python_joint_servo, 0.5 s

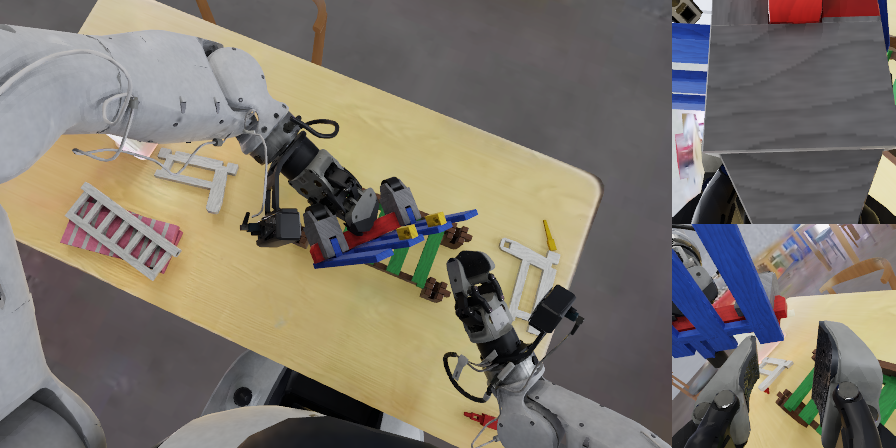R joints 0 -34 -51 -116 4 -12 -60, 373 -79 254, 66 73 17, 64 -44 -63, 32. L joints -42 -68 77 -93 63 31 63, 363 69 292, -25 -87 -42, -19 47 -86, 10. Camera 204 42 920, 22 9 -97, 39 -92 0
right.servo_j([0.005, -0.597, -0.890, -2.029, 0.061, -0.217, -1.052])
right.gripper.move(0.032)
left.servo_j([-0.729, -1.190, 1.339, -1.632, 1.108, 0.535, 1.093])
left.gripper.move(0.010)

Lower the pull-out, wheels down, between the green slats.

right.gripper.move(0.033)
left.servo_j([-0.501, -1.247, 1.204, -1.522, 0.815, 0.293, 1.065])
left.gripper.move(0.000)
